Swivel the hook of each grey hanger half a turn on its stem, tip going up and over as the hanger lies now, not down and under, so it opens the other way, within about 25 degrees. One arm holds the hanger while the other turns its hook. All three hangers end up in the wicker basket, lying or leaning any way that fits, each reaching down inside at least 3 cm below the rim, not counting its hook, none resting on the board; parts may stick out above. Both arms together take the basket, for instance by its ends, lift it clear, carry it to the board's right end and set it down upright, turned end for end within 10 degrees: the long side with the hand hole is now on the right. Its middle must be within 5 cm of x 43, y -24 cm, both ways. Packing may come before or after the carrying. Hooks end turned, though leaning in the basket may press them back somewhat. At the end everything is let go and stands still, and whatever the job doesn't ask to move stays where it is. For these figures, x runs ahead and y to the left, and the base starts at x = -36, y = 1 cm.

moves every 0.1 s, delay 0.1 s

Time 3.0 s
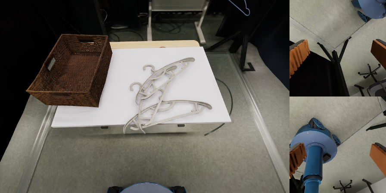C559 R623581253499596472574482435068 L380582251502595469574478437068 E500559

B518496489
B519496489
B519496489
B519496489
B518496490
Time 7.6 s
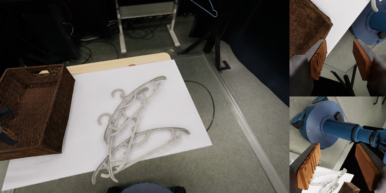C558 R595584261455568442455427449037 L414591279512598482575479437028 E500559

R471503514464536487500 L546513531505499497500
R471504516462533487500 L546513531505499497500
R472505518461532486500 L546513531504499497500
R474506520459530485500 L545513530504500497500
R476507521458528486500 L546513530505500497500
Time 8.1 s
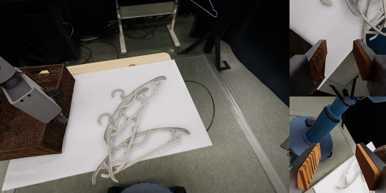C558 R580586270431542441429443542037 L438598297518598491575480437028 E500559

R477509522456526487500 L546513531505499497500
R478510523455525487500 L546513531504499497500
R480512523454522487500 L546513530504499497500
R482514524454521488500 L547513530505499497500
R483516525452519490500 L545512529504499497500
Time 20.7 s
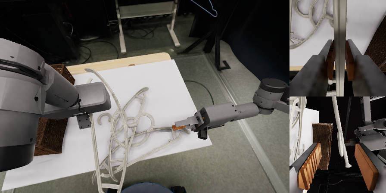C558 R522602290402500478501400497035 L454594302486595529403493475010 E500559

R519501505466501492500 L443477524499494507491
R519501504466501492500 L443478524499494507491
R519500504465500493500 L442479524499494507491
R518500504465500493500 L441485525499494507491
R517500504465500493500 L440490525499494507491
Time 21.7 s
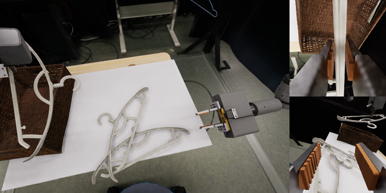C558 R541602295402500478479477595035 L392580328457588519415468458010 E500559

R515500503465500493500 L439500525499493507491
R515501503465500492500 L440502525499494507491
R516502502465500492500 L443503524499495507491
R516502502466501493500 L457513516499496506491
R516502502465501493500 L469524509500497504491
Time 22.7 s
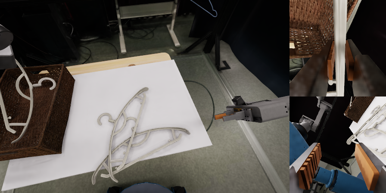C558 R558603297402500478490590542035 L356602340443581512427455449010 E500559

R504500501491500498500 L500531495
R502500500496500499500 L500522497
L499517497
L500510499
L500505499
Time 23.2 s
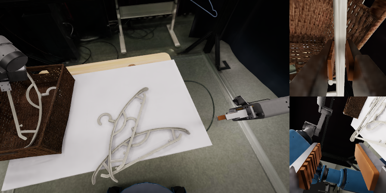C558 R560603298402500478493595530035 L356615338443581511427455449010 E500559

hold
hold
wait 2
L500500500500499500518
L500500500499499500518
L500500500500500500507
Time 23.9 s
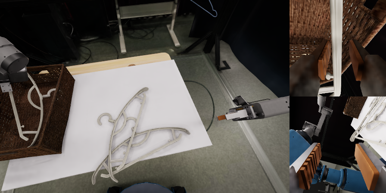C558 R560603298402500478493595530035 L355615338442581511427455449024 E500559

hold
hold
hold
L503495499
L507490498
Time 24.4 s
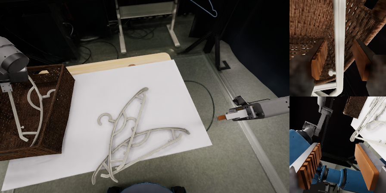C558 R560603298402500478493595530035 L356615338442581511427455449028 E500559

L515482497500498500500
L522476495500496499500
L537477490503487496500
L547481485505479493500
L557485482506472490500
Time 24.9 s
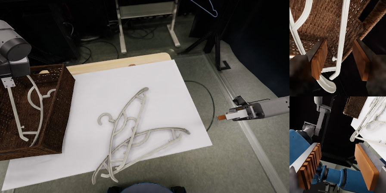C558 R560603298402500478493595530035 L368605335444583505434460437028 E500559

L562488479507466489500
L565490478507465488500
L565490478507465488500
L564494478506465488500
L564499479507465488500
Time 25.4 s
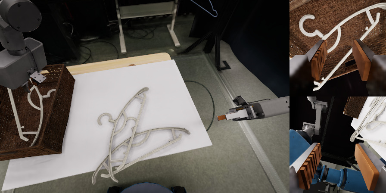C558 R560603298402500478493595530035 L401600324466593487483481403028 E500559

L564506479507465488500
L563511478507465488500
L563513478507465488500
L563513479507465487500
L562514479508465488500
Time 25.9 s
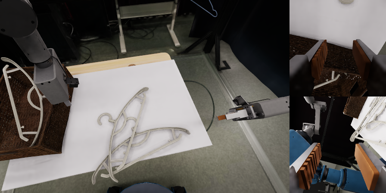C558 R560603298402500478493595530035 L432603313494599488541491409028 E500559

L562514479508465488500
L562513479508466488500
L561513480507466488500
L550511483506473490500
L539509486505480493500
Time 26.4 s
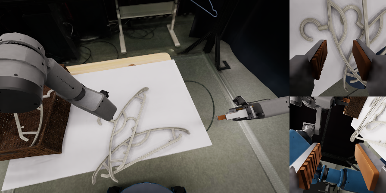C558 R560603298402500478493595530035 L468611302520598510590486460028 E500559

L522505492503488496500
L510502496501497499500
L502501499
hold
hold
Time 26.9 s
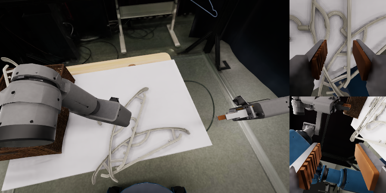C558 R560603298402500478493595530035 L476613299523596516595482473028 E500559

hold
L504507502
L508514503
L515526504499499500500
L521536506
L522539506
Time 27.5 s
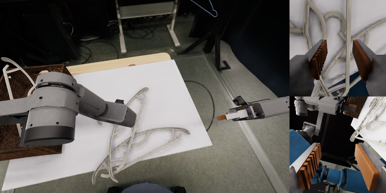C558 R560603298402500478493595530035 L480621301522596516595482474028 E500559

L520539505498500500500
L515534504
L510529503
L507521502
L504516502
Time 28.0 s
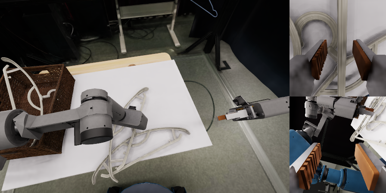C558 R560603298402500478493595530035 L488639304522596514595482475028 E500559

L502509501
L501504500
hold
hold
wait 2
L500500500500501500473
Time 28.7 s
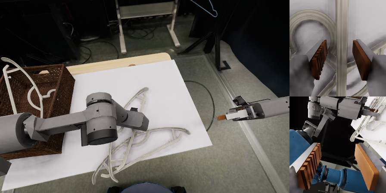C558 R560603298402500478493595530035 L489642305522596514595482475028 E500559

L500500500500501500473
L500500500500500500491
L501500500500500500491
L500500500500500500491
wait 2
L500495500
L501490500
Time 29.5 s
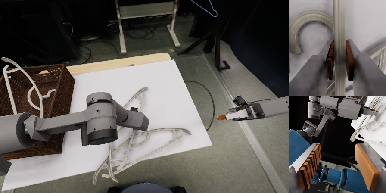C558 R560603298402500478493595530035 L489642305522596514595482474010 E500559

L500476500
L500464500
L498462499501507501491
L497464496502513502491
L494474492503522504491
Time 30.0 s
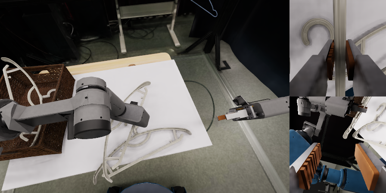C558 R560603298402500478493595530035 L489627304523596513593483467010 E500559

L492484490503531505491
L491489488503534505491
L490491487503536505491
L490491487503536506491
L490491488504536506491
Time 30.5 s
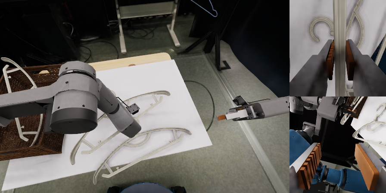C558 R560603298402500478493595530035 L485619298519598506557494418010 E500559

L491491488504536505491
L491492487503537505491
L490492487503536506491
L490491487504536506491
R492501498 L491491487504537505491
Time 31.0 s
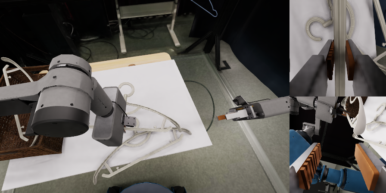C558 R560603298402500478493595530035 L480614291511599502490503401010 E500559

R484500497 L491491488503537505491
R470500494 L490491488503536506491
R459500492 L490491487504536506491
R453500490 L491492487504537506491
R451500489 L491492488504536506491
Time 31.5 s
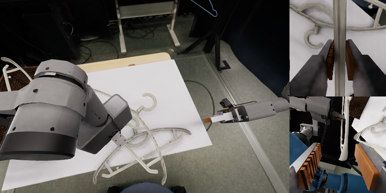C558 R545603295402500478493595530035 L475610284502600503427504432010 E500559

R456500490 L492492489503533505491
R462500492 L492493490503530504491
R476500495 L495495494502519503491
R487500497 L497497497501509502491
R495501499 L499499499500504500491
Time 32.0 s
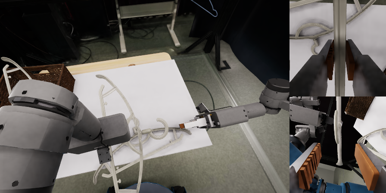C558 R527603291402500478493595530035 L472606279497600508403499476010 E500559

hold
hold
hold
hold
R495500499
R491500498501500501500
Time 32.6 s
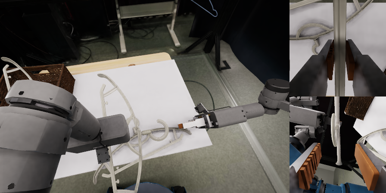C558 R526603291402500478493595530035 L471606279497600508402499478010 E500559

R483500497
R475499497501500501500
R473499496
R475499496502499501500
R483499497
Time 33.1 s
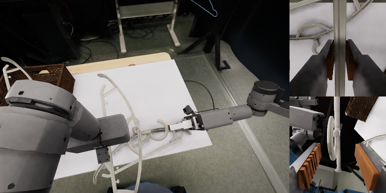C558 R515603289402499478492595532035 L471606279497600508402499478010 E500559

R489499499
R495500500
hold
hold
hold
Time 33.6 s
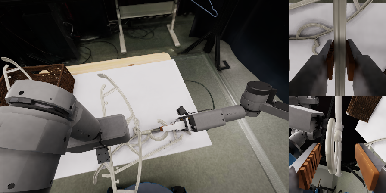C558 R511603288403499477491594533035 L471606279497600508402499478010 E500559

R500500500500500500464
R500500500500500500464
R500500500500500500489
R500500500500500500494
R500500500500500500494
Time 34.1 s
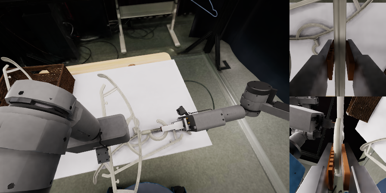C558 R511603288403499477491594533006 L471606279497600508402499478010 E500559

R500500500500500500494
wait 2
R500501500501500500494
hold
R500500500513501503494
R500500500524501505494
R501501500537500508494
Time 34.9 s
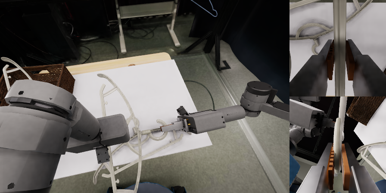C558 R511603288403499478488588546006 L471606279497600508402499478010 E500559

R500500500548500510494
R500500500551501511494
R500500500553501512494
R500500500553500511494
R500500500552500511494
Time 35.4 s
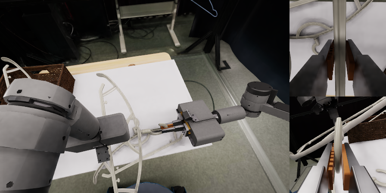C558 R511603288402499478478512597006 L471606280498600509403500477010 E500559

R500500500552500512494
R500500500552501512494
R500500500552501511494
R500500500552500511494
R500500500553500511494
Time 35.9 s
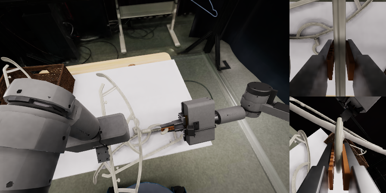C558 R511604289402499478488420559006 L472606280498600509402500478010 E500559

R500500500552500512494
R500500500545500510494
R500499499538500508494
R500500499524500505494
R500500500511500503494
